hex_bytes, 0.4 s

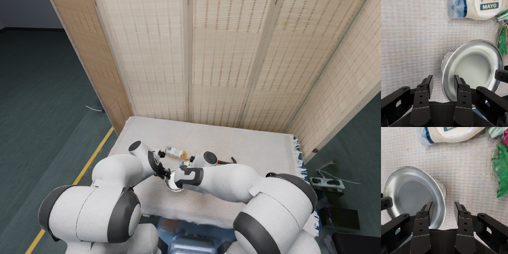R -28 979 407, -33 94 6, 92 34 -18, 34. L -165 979 432, 33 94 -6, 92 -34 -18, 34. Camera 1091, -1 76 64, 100 1 0

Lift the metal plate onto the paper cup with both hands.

8037F16F08008008009A77FF8056F08008008009AD
